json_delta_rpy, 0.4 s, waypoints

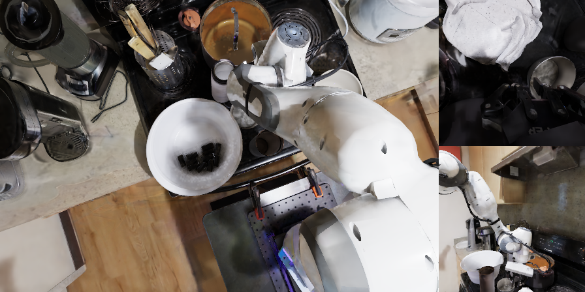R 510 -30 46, -10 14 -99, -61 77 17, 28. Camera 351 167 916, 6 -3 -100, -37 -93 0

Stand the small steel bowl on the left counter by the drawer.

{"arm": {"position": {"x": -2.1, "y": 3.2, "z": -11.6}, "rotation": {"roll": -0.5, "pitch": 0.2, "yaw": -1.6}, "grip": 0.01}}
